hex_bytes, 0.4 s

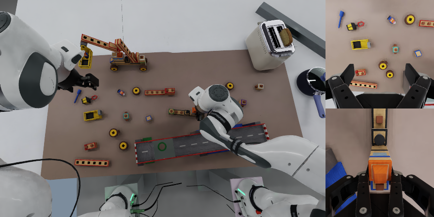R 206 853 183, 0 100 1, 8 -1 100, 32. L -305 562 209, -3 100 2, 99 2 10, 87. Camera 934, 1 97 23, 100 -1 0

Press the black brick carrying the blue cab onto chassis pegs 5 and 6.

8017FB816800800800FFE800800800800800800012
